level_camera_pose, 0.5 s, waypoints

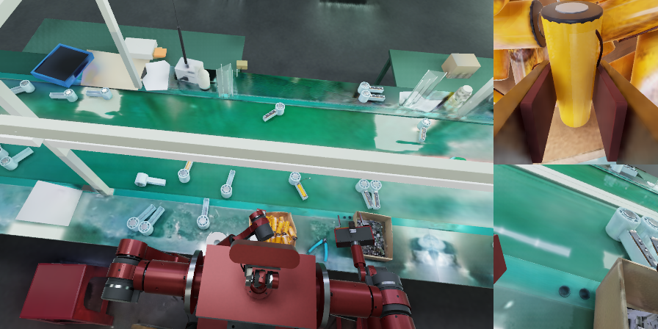R 523 1301 418, 11 36 93, 94 -33 1, 92. L 87 1341 340, 8 100 -1, -24 1 -97, 21. Camera 1406, 2 88 47, 100 -2 0
R631825354511536593594467501092 L522835335508600499476501403021

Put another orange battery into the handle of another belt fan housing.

L522813340527596494476501403011
